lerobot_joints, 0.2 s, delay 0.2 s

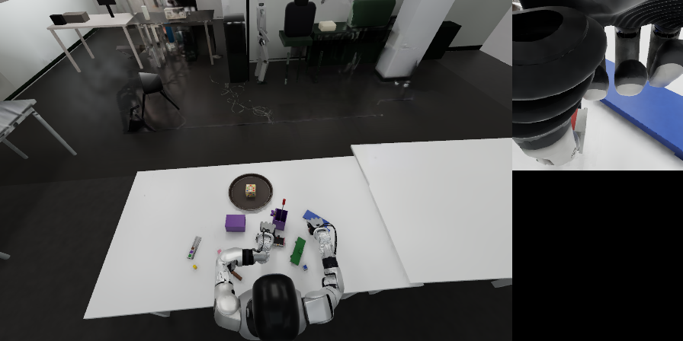R joints -17 -40 4 14 -58 -2 40, 363 -246 29, -1 5 -100, -100 -2 1, 18, tips -6 -84 130, -7 -115 130, 4 -79 86, 19 -84 84, 33 -87 74. L joints -64 15 -80 -5 40 75 -47, 329 -32 84, 3 0 -100, 97 -24 3, 54, tips -16 65 137, -17 132 134, -1 79 85, 14 83 83, 28 83 77. Camera -73 42 1062, 64 -2 -77, -6 -100 -2
{"right_j1.pos": -17.3, "right_j2.pos": -39.7, "right_j3.pos": 4.4, "right_j4.pos": 14.2, "right_j5.pos": -57.5, "right_j6.pos": -1.7, "right_j7.pos": 39.7, "right_grip.pos": 21, "right_thumb_x.pos": -5.6, "right_thumb_y.pos": -84.1, "right_thumb_z.pos": 129.6, "right_index_x.pos": -7.2, "right_index_y.pos": -115.0, "right_index_z.pos": 129.6, "right_middle_x.pos": 3.8, "right_middle_y.pos": -79.4, "right_middle_z.pos": 85.9, "right_ring_x.pos": 18.6, "right_ring_y.pos": -83.6, "right_ring_z.pos": 83.8, "right_little_x.pos": 33.3, "right_little_y.pos": -87.4, "right_little_z.pos": 73.7, "left_j1.pos": -63.7, "left_j2.pos": 14.5, "left_j3.pos": -80.3, "left_j4.pos": -5.0, "left_j5.pos": 40.0, "left_j6.pos": 74.5, "left_j7.pos": -46.9, "left_grip.pos": 62, "left_thumb_x.pos": -15.8, "left_thumb_y.pos": 65.0, "left_thumb_z.pos": 137.3, "left_index_x.pos": -17.2, "left_index_y.pos": 132.4, "left_index_z.pos": 134.3, "left_middle_x.pos": -1.0, "left_middle_y.pos": 79.2, "left_middle_z.pos": 85.1, "left_ring_x.pos": 13.9, "left_ring_y.pos": 82.6, "left_ring_z.pos": 83.2, "left_little_x.pos": 28.3, "left_little_y.pos": 82.8, "left_little_z.pos": 76.7}

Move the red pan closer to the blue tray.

{"right_j1.pos": -16.4, "right_j2.pos": -38.9, "right_j3.pos": 5.7, "right_j4.pos": 16.7, "right_j5.pos": -59.1, "right_j6.pos": -2.1, "right_j7.pos": 36.6, "right_grip.pos": 0, "right_thumb_x.pos": -5.6, "right_thumb_y.pos": -84.0, "right_thumb_z.pos": 129.6, "right_index_x.pos": -7.2, "right_index_y.pos": -114.9, "right_index_z.pos": 129.5, "right_middle_x.pos": 3.8, "right_middle_y.pos": -79.4, "right_middle_z.pos": 86.0, "right_ring_x.pos": 18.6, "right_ring_y.pos": -83.6, "right_ring_z.pos": 83.9, "right_little_x.pos": 33.3, "right_little_y.pos": -87.4, "right_little_z.pos": 73.7, "left_j1.pos": -63.7, "left_j2.pos": 14.5, "left_j3.pos": -80.3, "left_j4.pos": -5.0, "left_j5.pos": 40.0, "left_j6.pos": 74.5, "left_j7.pos": -46.9, "left_grip.pos": 67, "left_thumb_x.pos": -15.7, "left_thumb_y.pos": 65.3, "left_thumb_z.pos": 137.3, "left_index_x.pos": -17.1, "left_index_y.pos": 131.9, "left_index_z.pos": 134.4, "left_middle_x.pos": -1.0, "left_middle_y.pos": 79.2, "left_middle_z.pos": 85.1, "left_ring_x.pos": 13.9, "left_ring_y.pos": 82.6, "left_ring_z.pos": 83.3, "left_little_x.pos": 28.3, "left_little_y.pos": 82.8, "left_little_z.pos": 76.7}
